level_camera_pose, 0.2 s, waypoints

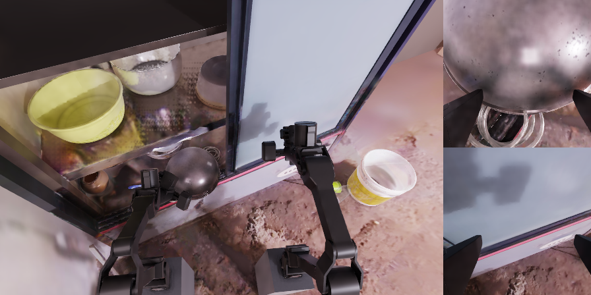R 212 656 465, -7 65 75, 100 1 8, 86. L -187 860 397, 31 75 59, 88 1 -47, 86. Camera 932, -1 82 57, 100 1 0
R553664366493565575600501508086 L453715349531575559588501453086

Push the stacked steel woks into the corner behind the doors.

L457715354530572562590501456086
